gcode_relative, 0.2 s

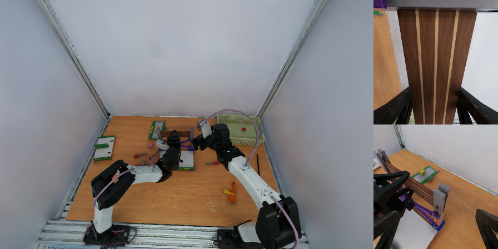R 412 -101 253, 69 58 -44, 64 -77 0, 91. L 446 16 198, 100 3 -1, 1 -1 100, 49. Camera -51 -64 895, 63 2 -77, 3 -100 0

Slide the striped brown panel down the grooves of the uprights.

T1 G91 G1 X0.0 Y0.0 Z0.0 A0.0 B0.0 C0.0 S92.3
T2 G91 G1 X0.0 Y0.0 Z0.0 A0.0 B0.0 C0.0 S72.3
